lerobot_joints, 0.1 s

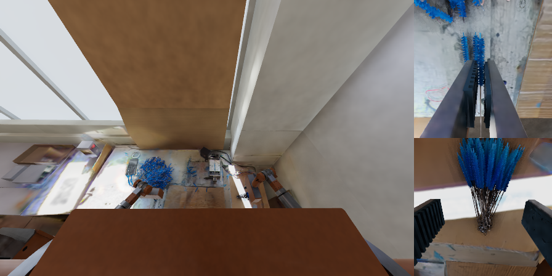R joints 109 -72 -118 -78 25 88 107, 321 -295 77, 0 0 -100, -100 -10 0, 70. L joints -79 -77 114 -97 -7 81 -24, 297 386 50, 0 0 -100, -4 -100 0, 5. Torso joints 425. Base. Camera 60 0 985, 66 0 -75, 0 -100 -1
{"right_j1.pos": 109.2, "right_j2.pos": -71.7, "right_j3.pos": -118.3, "right_j4.pos": -78.4, "right_j5.pos": 24.6, "right_j6.pos": 88.1, "right_j7.pos": 106.6, "right_grip.pos": 80, "left_j1.pos": -79.0, "left_j2.pos": -77.5, "left_j3.pos": 114.5, "left_j4.pos": -96.6, "left_j5.pos": -6.5, "left_j6.pos": 81.1, "left_j7.pos": -23.5, "left_grip.pos": 6, "t1.pos": 425.0, "forward.pos": 0.0, "left.pos": 0.0, "turn_left.pos": 0.0}

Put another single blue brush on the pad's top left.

{"right_j1.pos": 109.2, "right_j2.pos": -71.7, "right_j3.pos": -118.3, "right_j4.pos": -78.4, "right_j5.pos": 24.6, "right_j6.pos": 88.1, "right_j7.pos": 106.6, "right_grip.pos": 79, "left_j1.pos": -79.0, "left_j2.pos": -77.7, "left_j3.pos": 114.5, "left_j4.pos": -95.1, "left_j5.pos": -6.5, "left_j6.pos": 80.1, "left_j7.pos": -23.4, "left_grip.pos": 0, "t1.pos": 425.0, "forward.pos": 0.0, "left.pos": 0.0, "turn_left.pos": 0.0}
